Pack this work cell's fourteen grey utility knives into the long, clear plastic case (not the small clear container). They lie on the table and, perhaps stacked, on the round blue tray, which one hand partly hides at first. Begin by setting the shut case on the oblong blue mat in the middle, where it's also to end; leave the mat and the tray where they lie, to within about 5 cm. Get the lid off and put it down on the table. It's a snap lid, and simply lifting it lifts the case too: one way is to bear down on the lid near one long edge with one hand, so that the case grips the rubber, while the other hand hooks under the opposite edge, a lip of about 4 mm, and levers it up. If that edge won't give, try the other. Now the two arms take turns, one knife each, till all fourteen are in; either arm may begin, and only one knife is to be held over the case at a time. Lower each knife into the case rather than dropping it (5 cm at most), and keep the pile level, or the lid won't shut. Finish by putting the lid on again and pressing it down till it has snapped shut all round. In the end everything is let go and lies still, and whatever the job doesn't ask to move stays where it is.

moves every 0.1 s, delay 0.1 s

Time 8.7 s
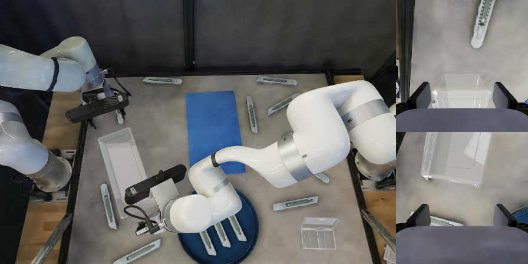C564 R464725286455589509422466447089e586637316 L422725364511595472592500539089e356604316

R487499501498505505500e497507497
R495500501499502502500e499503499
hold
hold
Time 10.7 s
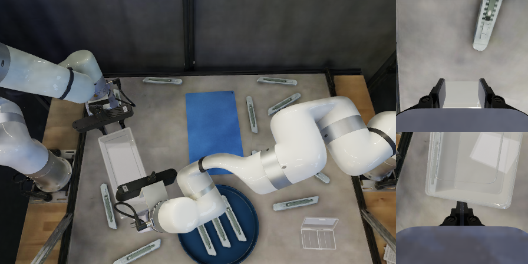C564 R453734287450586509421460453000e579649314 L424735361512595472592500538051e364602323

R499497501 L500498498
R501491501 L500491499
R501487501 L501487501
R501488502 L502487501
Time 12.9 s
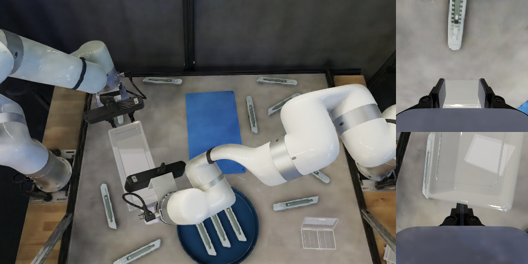C564 R460730293451587511419461456000e584639316 L434731367511595471593500535051e371601327

R506500506500501499500 L508500505
R508500508 L510500507500501500500
R505499507 L508500506
R506501507501502500500 L508500505500501500500
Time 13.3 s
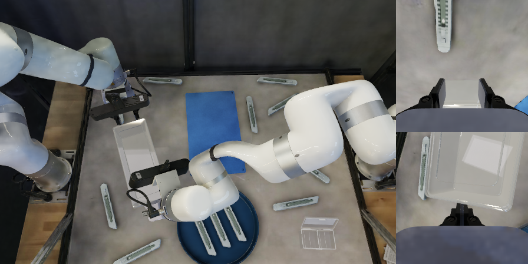C564 R462730295452587511419461456000e585637317 L437731369511595471594500535051e375601329

R507500507 L511500506
R505500506 L508500505
R506500507500501499500 L508500505500502500500
R508500508 L510500506
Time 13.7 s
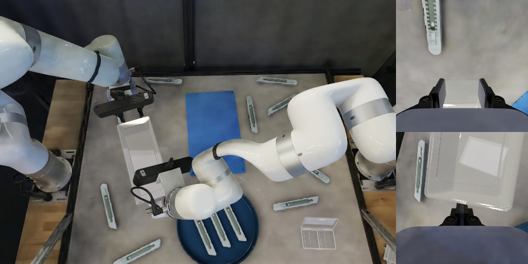C564 R465730297453587513418462458000e587635317 L440731372510595471594500533051e379601331

R505500506 L508500505
R506501507501502499500 L508500505
R507500508 L511500507500502500500
R505499506 L508500505
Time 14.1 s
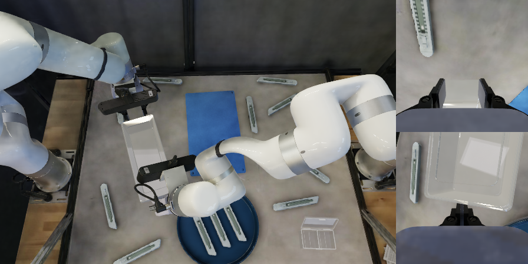C564 R467730299454588513417462459000e588633317 L443731374510595471595500532051e382601333

R506500506500501500500 L508500505
R508501507 L511500506
R506501506 L508500505
R506500506501502499500 L508501505500502500500
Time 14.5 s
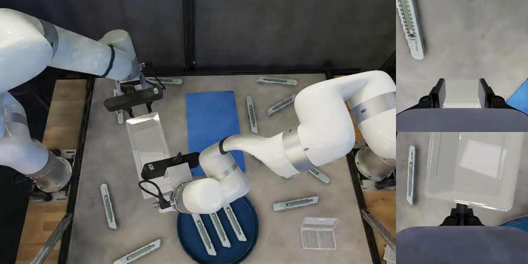C564 R470730301454588514417462460000e589631318 L447731376510595471595500531051e386602334

R507500507 L511501506
R505499506 L509500504
R506500507500501500500 L508500505
R507500507500502500500 L511500506500501500500
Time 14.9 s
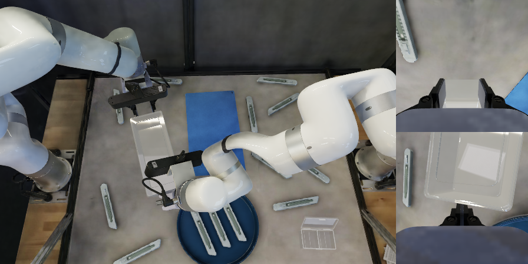C564 R473730302454588515416463461000e591629318 L450731378509595470596500530051e390603336

R505501506 L508500504
R506500506 L509500504501502500500
R508500508500501499500 L511500506
R506500506 L509500504
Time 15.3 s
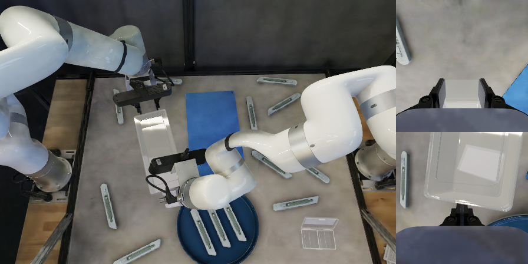C564 R475730305455588516415463462000e592627318 L454731381509595471596500528051e393603337

R506500506 L508500504
R508500507501502500500 L511500505499502500500
R505500506 L509500504
R505501507 L509500505
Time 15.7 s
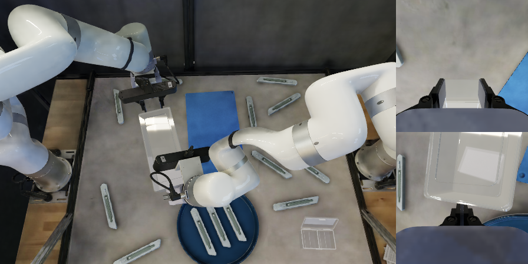C564 R477730306456588517414464464000e593626318 L457731383508595470596500526051e396604338

R508500508500501499500 L511500506
R506500506 L508500504
R505500506 L508500504500501500500
R507501507500502500500 L511500505500502500500
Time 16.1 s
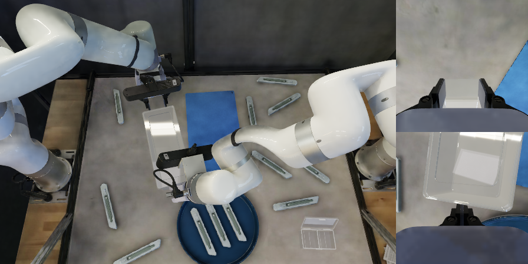C564 R480730308457588517414464464000e595624319 L460731385508595470597500526051e399606340

R510500509 L514500507
R510500508501502499500 L514501507500502500500
R510500509 L514501507
R509501508 L514500507
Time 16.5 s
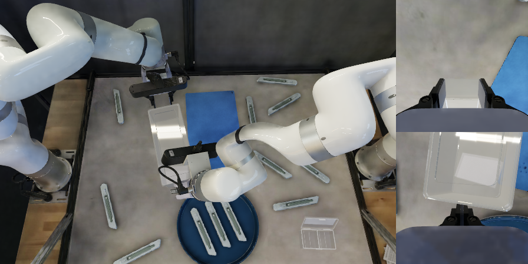C564 R484730311458589519412465467000e597622319 L466731388507595470597500523051e403608342

R509501508500502499500 L513500507500502500500
R510500508 L514500506
R509499508500502500500 L514501506
R510501508 L514500506500502500500
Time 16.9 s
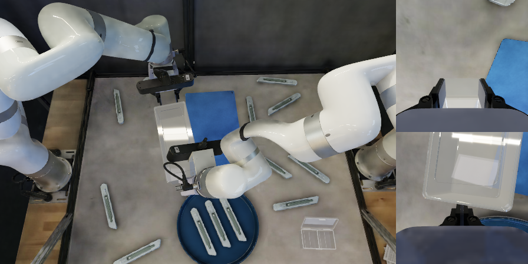C564 R487730313458589519412466468000e599620320 L470731390507595470598500522051e407610344

R510501508501502499500 L514500506
R510501508 L514500507
R509500507500502499500 L513501506501501500500
R510501508 L514500506501502500500
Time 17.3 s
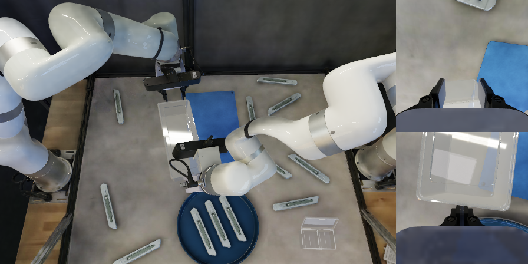C564 R491730316460589521410466471000e601618320 L476731393506595470598500520051e411612346

R510500507 L514500506
R510501508500502500500 L514500506500502499500
R510501508 L514501506
R510501507501502499500 L514501505
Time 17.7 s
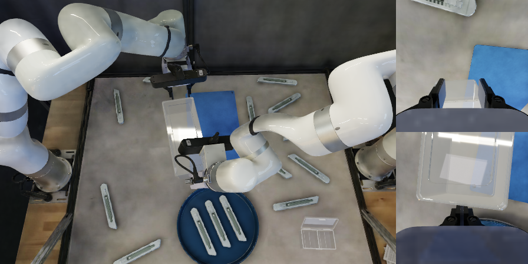C564 R494730318460589521410466472000e603617321 L481731396506595470598500518051e414615347

R510500507 L514501505500502500500
R509500507500501499500 L514500505
R510500508500502499500 L514500506
R510501507 L514501506500502500500
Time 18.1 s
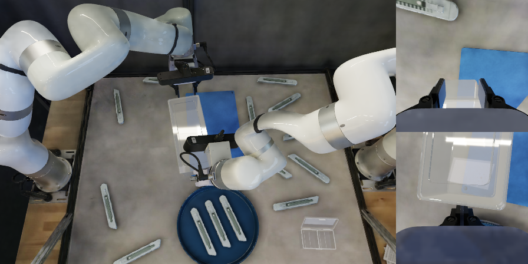C564 R498730320462590522409467474000e605615322 L486731398505595470599500517051e417618349

R510501507500502499500 L514501505
R510501507 L514501505
R509500507500502500500 L514500505500502500500
R510501507 L514500505
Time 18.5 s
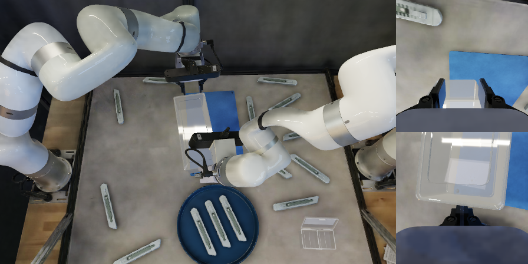C564 R501730322463590523408468476000e607614323 L491732400504595470599500515051e421621351

R510501507501502499500 L514500505
R510500507 L514501505500502500500
R509500506 L514501505
R509501506500502499500 L513501505
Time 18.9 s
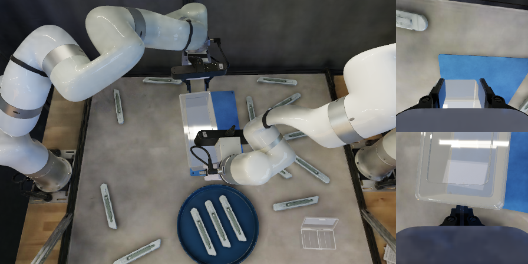C564 R505730324464590524408469478000e609612323 L496732403504595470599500513051e424625354

R507501505 L509500503500501499500
R506500504 L508500502
R507500504 L509500502500502500500
R506501504500501500500 L509501502
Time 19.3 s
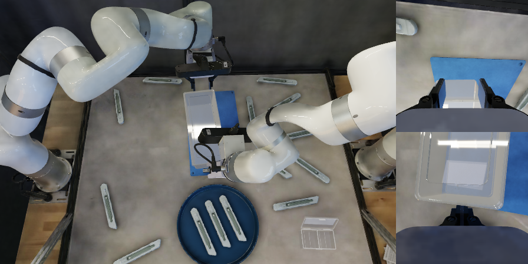C564 R508730326465590525407469479000e610611324 L500732404504595470599500511051e426628355

R506501504 L509501502
R506500505500501499500 L508501502
R505500504 L508500502
R504500503 L507500502
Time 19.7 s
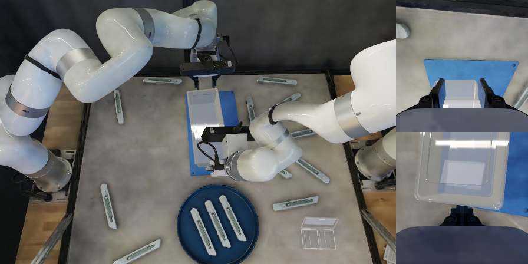C564 R510730327465590525407470481000e612611325 L503732406503595470599500510051e428631357

R504501503 L505500501
R503500503500501500500 L504501501500501500500
R503500502 L504501501
R504500502 L505500501
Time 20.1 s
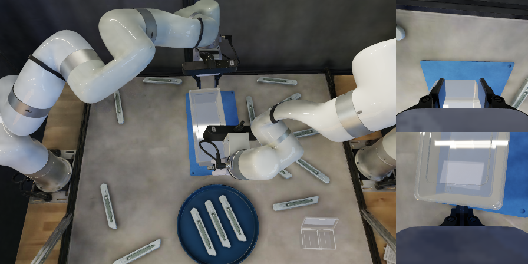C564 R511730328466590525407470481000e612610325 L505732406503595470600500509051e429633358

R504501503500501499500 L505500501
R503501503 L504500500500501500500
R502500502 L503501500
R502500502 L504500500
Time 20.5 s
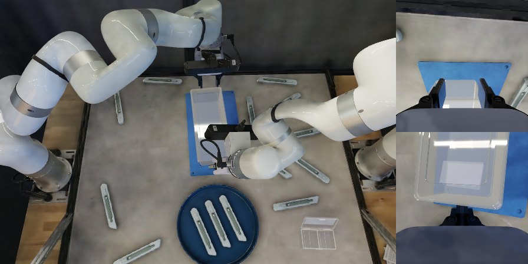C564 R512730328466591526406470482000e613610325 L506732407503595470600500509051e429634358

R502500502 L503500500
R502502501 L502501500
R501502501 L501503499
R501503501 L500503499
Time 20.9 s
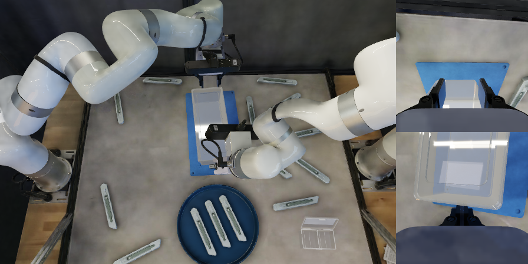C564 R513730328466591526406470482000e613610325 L507732407503595470600500509051e430635359

R501503501 L500503499
R501503501 L500503499
R501503501 L501503499
R501503500 L501503500
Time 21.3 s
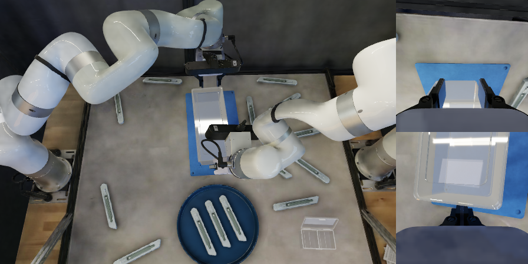C564 R513731329466591526406470482000e613610325 L507733407503595470600500509051e430636359

R501503500 L501503500
R500503500 L500503500
R500503500 L500502500
R500502500
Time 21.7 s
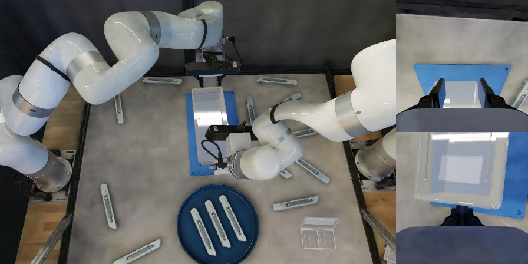C564 R513733329467591526406471482000e612610325 L507734407502595470600500508051e430636359

hold
hold
hold
R501496497 L500496503500500499480
R501492495 L500491506501500499480
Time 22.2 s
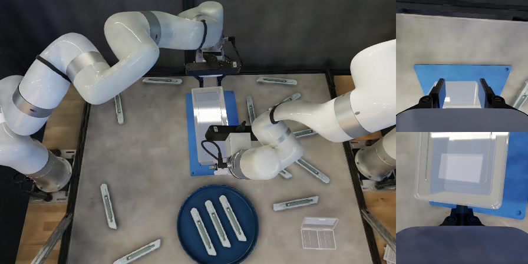C564 R513733329467591526406471482000e612610325 L507734407503595469600500508048e430636359

R500488494 L500486506501500499485
R500487495 L500485504501500498500
R500487495 L500485504
R500487495 L500485504500500498500
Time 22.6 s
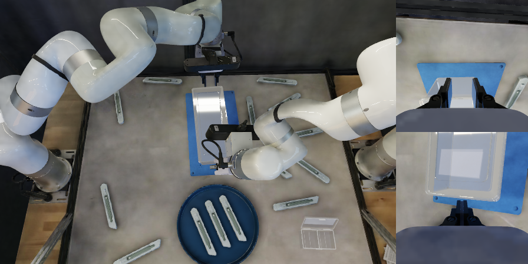C564 R513728327467591526406471482000e615609326 L507728409505595470600498508031e428633358

R500487496 L499486502501499497500
R500487498 L498486499502499496500
R500491503499500500500 L496491491502499494500
R501495508497500500500 L495495487503498492500
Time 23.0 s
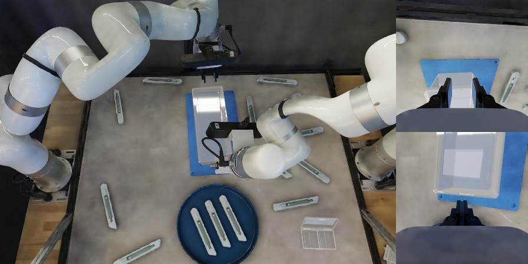C564 R513723327467591526406471482000e618608327 L507724409510596472599492509031e425629357

R502498512497501500500 L493498484502498493500
R502500513498501499500 L493498483502499493500
R502501512498500499500 L493498485503499493500
R502500512497500499500 L493498484502499493500
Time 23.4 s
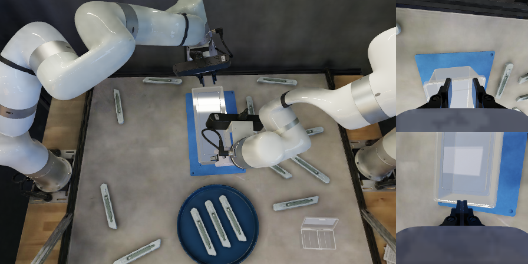C564 R513722332467592522406471484000e619607330 L505722404524595478597478511031e418619350

R502501511497500499500 L494498484502499493500
R501500511497500500500 L493499485502499493500
R502501511497500499500 L494498484502499493500
R503501512 L493499484502498493500
